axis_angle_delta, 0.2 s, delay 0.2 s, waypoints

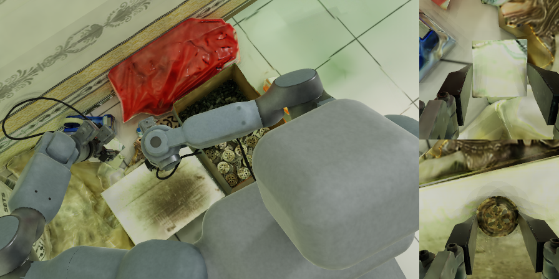R 330 162 118, 7 7 -100, -1 -100 -7, 38. L 453 271 98, 10 -36 -93, -95 -32 2, 46. Camera 16 158 1479, 23 -12 -97, -46 -89 0

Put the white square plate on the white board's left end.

right position: 0.4 -0.1 -0.5; rotation: -0.39 -0.68 0.62 0.6; gripper: 5.3
left position: -1.9 1.7 3.3; rotation: -0.61 -0.58 -0.54 0.2; gripper: 3.4
